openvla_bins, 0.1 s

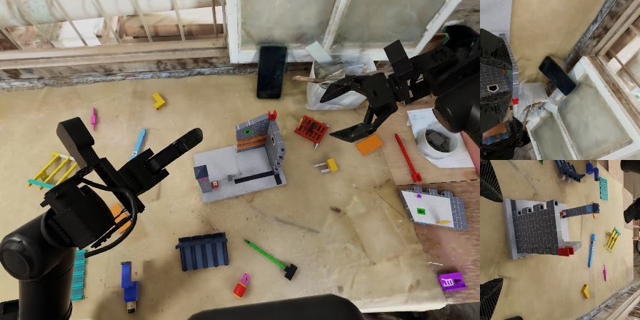R 194 -95 657, -81 33 49, -11 -90 42, 92. L -91 -49 551, 54 -51 67, 62 -29 -72, 30. Camera 718, 0 -40 -91

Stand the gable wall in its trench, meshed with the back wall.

147 140 130 128 138 130 255 128 128 128 128 128 128 82
